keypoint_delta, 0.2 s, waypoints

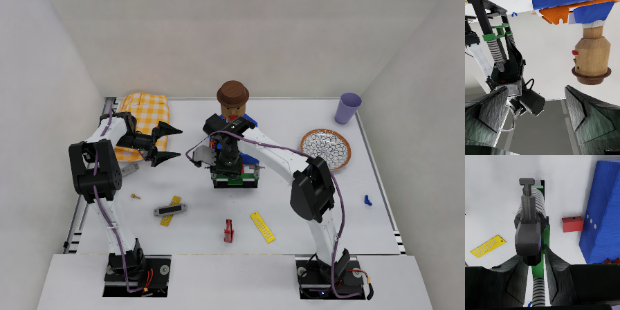R -16 818 430, -23 97 -2, 2 2 100, 20. L -204 766 524, 92 40 5, 1 -14 99, 84. Camera 935, -2 85 53, 100 2 0

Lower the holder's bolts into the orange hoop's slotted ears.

R499491500496499525495498485 L500500500500499505500500496
